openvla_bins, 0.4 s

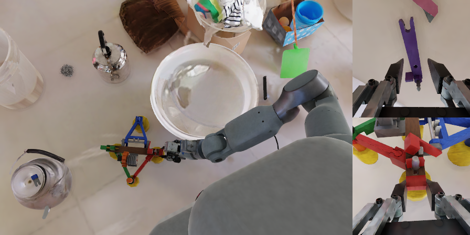R -67 155 1101, -70 16 70, 8 -95 30, 28. L -597 620 1017, 12 52 85, 88 -45 15, 38. Camera 1198, 0 -31 -95

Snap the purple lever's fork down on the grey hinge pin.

128 128 128 128 128 128 0 129 137 142 128 127 128 93
